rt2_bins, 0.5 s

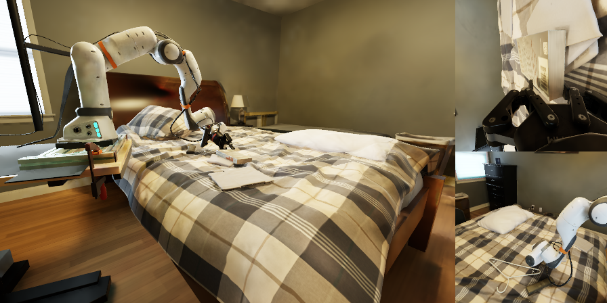R 630 -41 40, 28 -85 -45, -14 43 -89, 53. Camera 219 -1064 305, 34 91 -23, 93 -36 0

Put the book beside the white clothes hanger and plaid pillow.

0 127 128 134 128 128 128 243
